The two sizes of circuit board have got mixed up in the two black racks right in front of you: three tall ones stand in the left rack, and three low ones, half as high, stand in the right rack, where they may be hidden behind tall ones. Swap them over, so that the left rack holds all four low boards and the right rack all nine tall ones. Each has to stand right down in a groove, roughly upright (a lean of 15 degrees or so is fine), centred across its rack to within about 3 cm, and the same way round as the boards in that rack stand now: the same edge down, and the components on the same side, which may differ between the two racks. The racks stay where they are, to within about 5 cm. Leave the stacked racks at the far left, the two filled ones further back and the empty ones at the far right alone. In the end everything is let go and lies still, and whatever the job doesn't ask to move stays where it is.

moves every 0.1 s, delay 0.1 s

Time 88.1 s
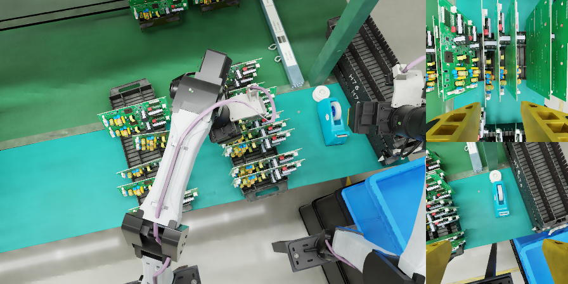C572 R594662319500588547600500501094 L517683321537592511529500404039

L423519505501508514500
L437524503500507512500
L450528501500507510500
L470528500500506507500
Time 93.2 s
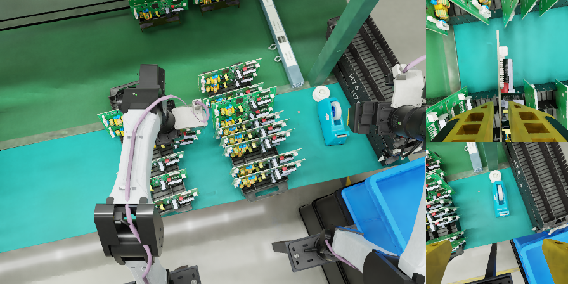C572 R594662319500588547600500501094 L483705325525596511520506402014

hold
L500500500500500500486
L500500500500500500486
hold
hold
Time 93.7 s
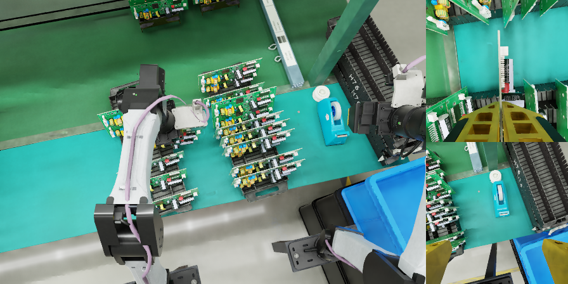C572 R594662319500588547600500501094 L483705325525596511520506402002

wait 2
L501494500
L502488499
L503478500
L505468500501500501499
L508457500505499503499
L510452500508497505499
L513452497510495506499
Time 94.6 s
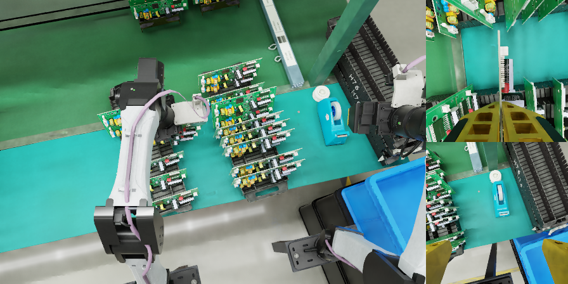C572 R594662319500588547600500501094 L483699327525596512520507402002

L513448496512494506499
L511445497514493505499
L509443499515492505499
L509447499515492504499
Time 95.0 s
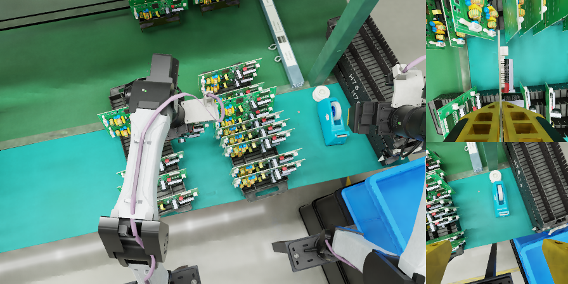C572 R594662319500588547600500501094 L489691325521596517522512403002

L510452499513492503499
L510456498512492502499
L510458499512493501499
L511459498512493500499
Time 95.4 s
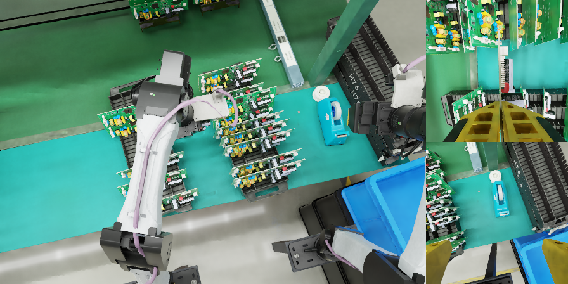C572 R594662319500588547600500501094 L493684325519595523526518405002

L512458498512494499499
L513458498512494497499
L514458498512495497499
L515460497511495496499
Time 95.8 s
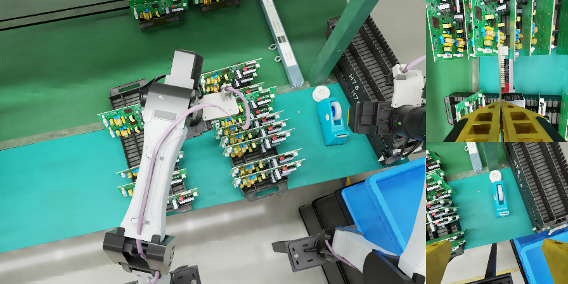C572 R594662319500588547600500501094 L499679325520594527530520407002

L516460496510496495499
L518461496509496494499
L520462495509497493499
L526465494507498492499
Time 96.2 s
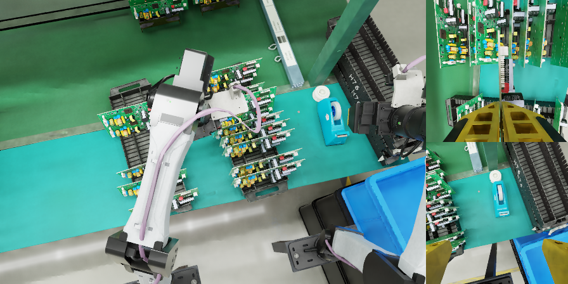C572 R594662319500588547600500501094 L504675324522593530532521408002

L531468492505499490499
L538468491503500488499
L543473491501500486499
L535480494500500488499
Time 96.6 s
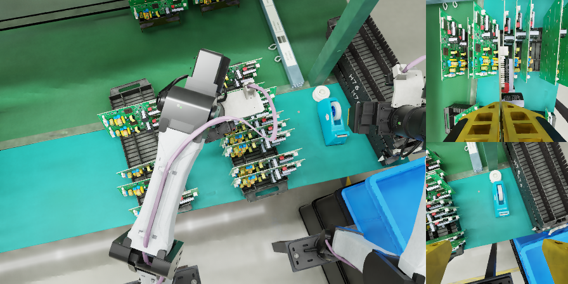C572 R594662319500588547600500501094 L513669321530590530533520408002

L537486492497501488499
L540487491496502488499
L546486490496503486499
L537486491498502488499
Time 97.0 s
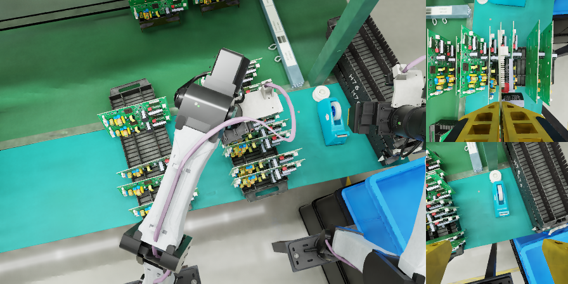C572 R594662319500588547600500501094 L525668318539589523533510406002

L534490491497502489499
L532493494497502490499
L532495495497503490499
L526493497499502492499
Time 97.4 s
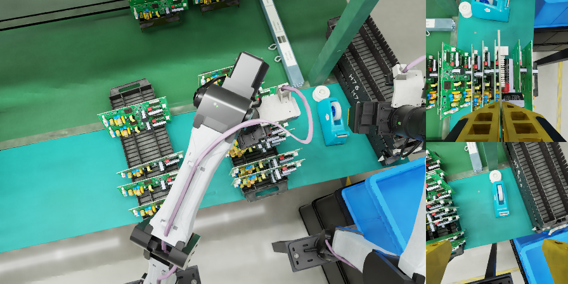C572 R594662319500588547600500501094 L534670315546588515530501405002

L521494499501502494499
L516495501503501495499
L512494503504500496499
L511497504504500496499
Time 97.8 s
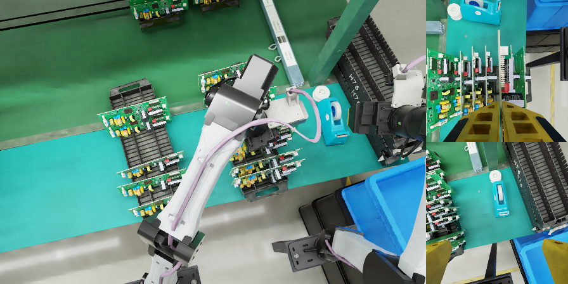C572 R594662319500588547600500501094 L538674313547588510528496404002

L510495504505499497499
L509495504505499497499
L508493503506499497499
L507491504507500497499
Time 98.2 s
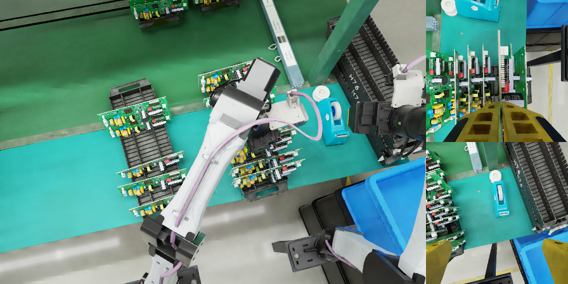C572 R594662319500588547600500501094 L540678313546588507528493404002

L506490504507500497499
L506485504508499497499
L506483503508499497499
L505481502508499497499
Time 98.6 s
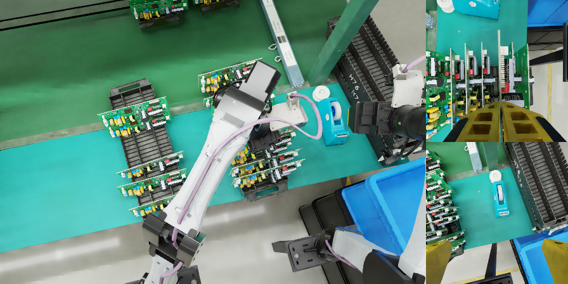C572 R594662319500588547600500501094 L540681313546589506528492404002

L504480502508499497499
L502479502508499497499
L502479502508499497499
L502479502508499497499
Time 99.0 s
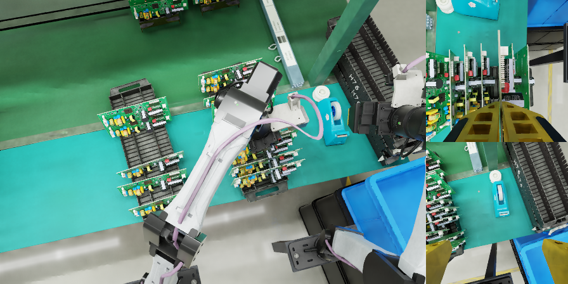C572 R594662319500588547600500501094 L541682313546589506527492404002

L502480502507499497499
L501484501505499498499
L501490501503500499499
L501496502
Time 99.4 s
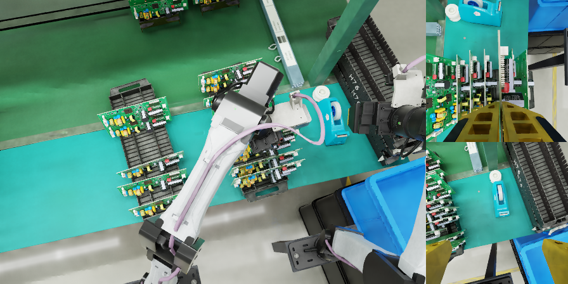C572 R594662319500588547600500501094 L541677313548587511528497404002

L501498502
L501499502
hold
hold
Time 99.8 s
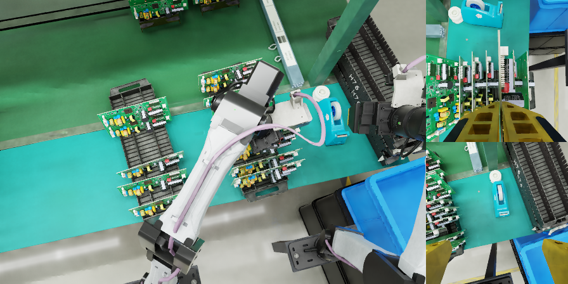C572 R594662319500588547600500501094 L541676314548587513528499404002

L500504500
L500505500
L500505500
L500505500
L500505500
L500505500
L500504500
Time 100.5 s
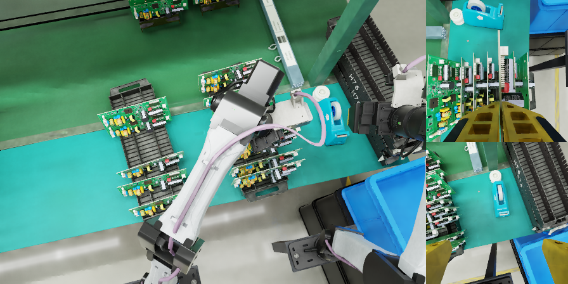C572 R594662319500588547600500501094 L541675314549586513528499404002

L500503500
hold
hold
hold
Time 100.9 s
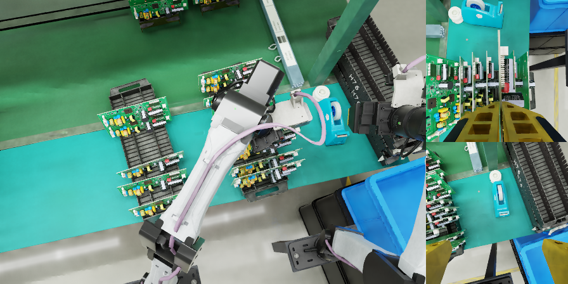C572 R594662319500588547600500501094 L541676314548587512528498404002

hold
L500503500
L500506500
L500508500
L501509500
L502506500
L502503501
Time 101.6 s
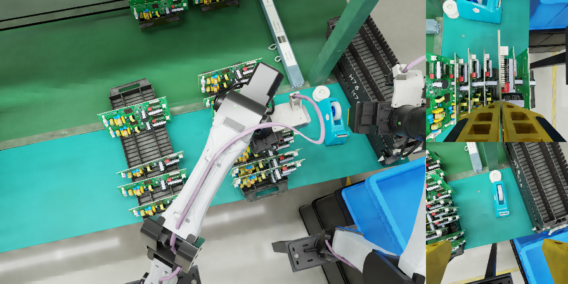C572 R594662319500588547600500501094 L541680314547588510528496404002

L502501501502500498499
L502499500502500497499
L502498499502500497499
L501500498502500497499
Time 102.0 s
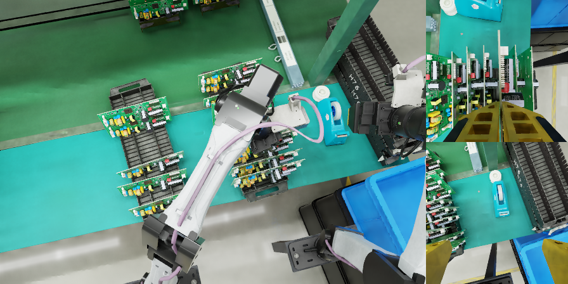C572 R594662319500588547600500501094 L542684314546588509528495404002

L501499497502500497499
L501496497503500496499
L501494497504500496499
L501492498505500496499
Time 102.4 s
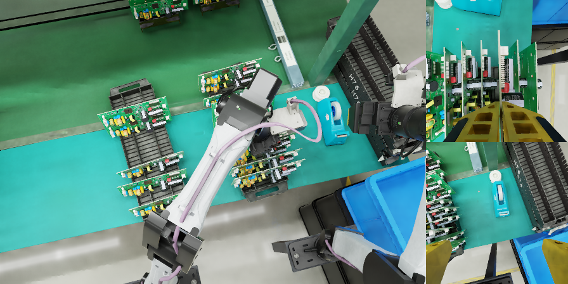C572 R594662319500588547600500501094 L542688314545589507528494404002

L501491498505500496499
L500492498505500496499
L500493498505500497499
L499493498505500497499
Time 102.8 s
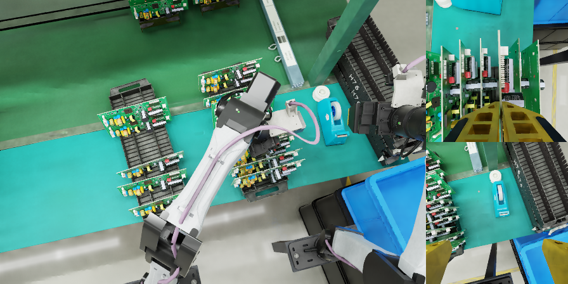C572 R594662319500588547600500501094 L541690314546589508528494404002

L499494499506500497499
L499494499506500497499
L499494499506500497499
L499494499505500497499
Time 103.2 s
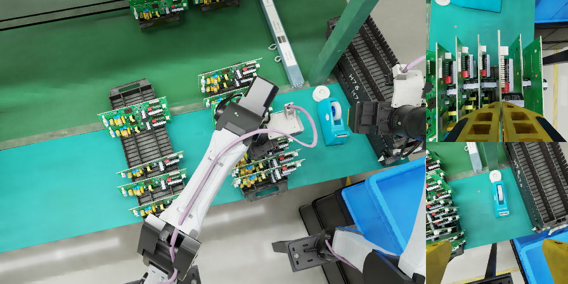C572 R594662319500588547600500501094 L541693313546588509528495404002

L499495499505500498499
L499494499505500498499
L498495499505500498499
L498495499505500498499
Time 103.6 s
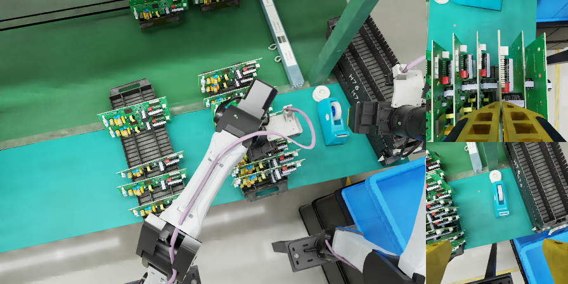C572 R594662319500588547600500501094 L541695314546588509528496404002

L498495499505500498499
L500495499505500499499
L501495499505500501499
L504494499505499503499
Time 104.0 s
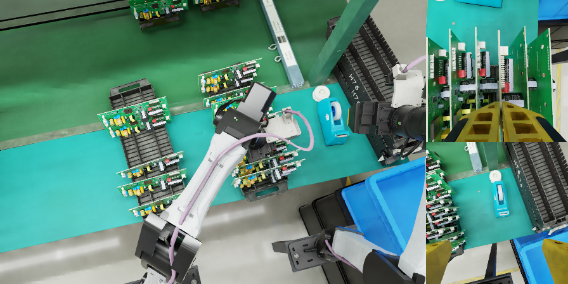C572 R594662319500588547600500501094 L541698313546588510528497404002

L505495500505499505499
L506495501505499506499
L506496502503499506499
L503499502502498505499
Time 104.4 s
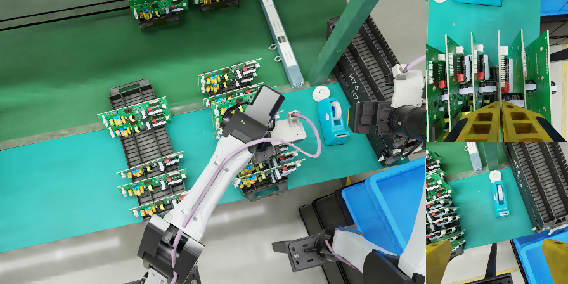C572 R594662319500588547600500501094 L543697313542590513526502403002

L499503502500497505499
L496503501500497504499
L497501501500497503499
L498499501501497502499
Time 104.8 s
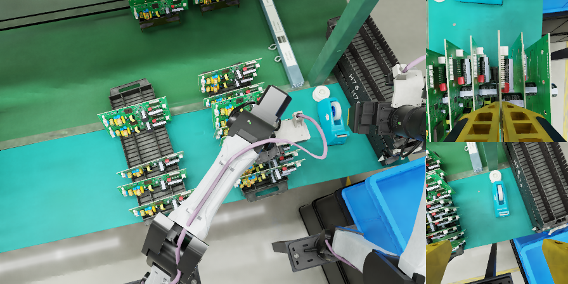C572 R594662319500588547600500501094 L544697313539591514526504403002

L499498501
L499498501
L499498501
L500498501
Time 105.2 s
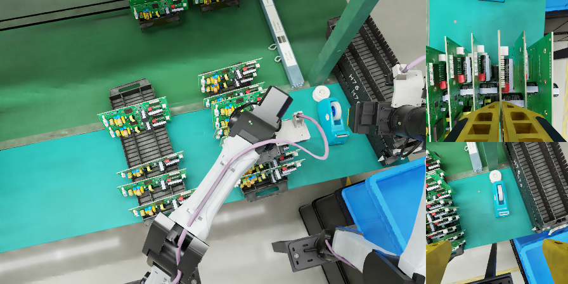C572 R594662319500588547600500501094 L544698313537592515527504404002

L500498501
L500498501
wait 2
L500501500499501500499
L500504500
L500506501
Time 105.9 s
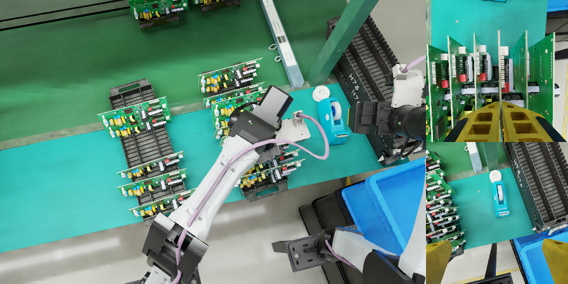C572 R594662319500588547600500501094 L544697314537592515528505404002

L501510501498500501499
L501512502
L501514502
L501514503498501502499
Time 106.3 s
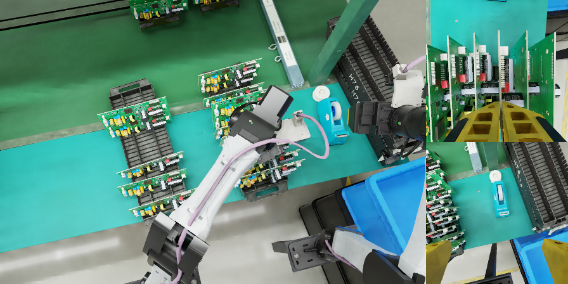C572 R594662319500588547600500501094 L544698314536592515528504404002

L501513504
L501514504
L501512505
L502511505
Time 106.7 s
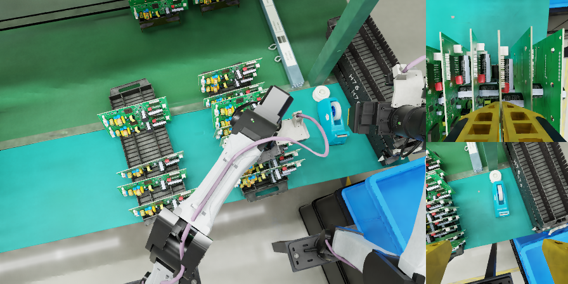C572 R594662319500588547600500501094 L544701314535593513528503404002

L503512505500500500499
L503513505
L502514505499500501499
L502514503
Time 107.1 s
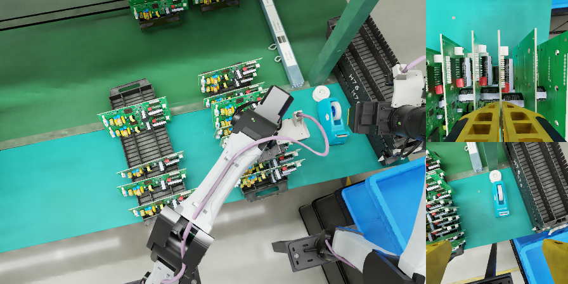C572 R594662319500588547600500501094 L544702315535593514528503404002

L502514503498501501499
L502511502
L502508502
L501507502
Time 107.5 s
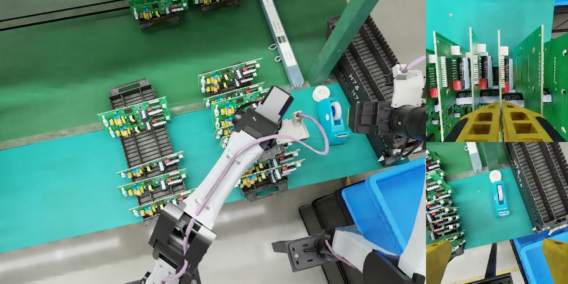C572 R594662319500588547600500501094 L544704315534593512528502404002

L501507502
L501507502
L502507502
L501506501
L501506501
L501506501
L500500500500500500499
L500500500
hold
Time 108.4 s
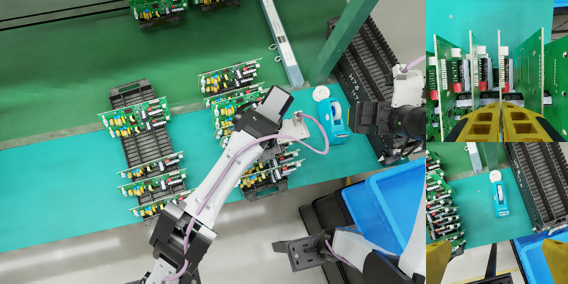C572 R594662319500588547600500501094 L545704315535593512528502404002

hold
L499501500
L498503499501500500499
L497504498502500499499
L497506497
L495508497503500499499
L494507496
L494507496502501500499
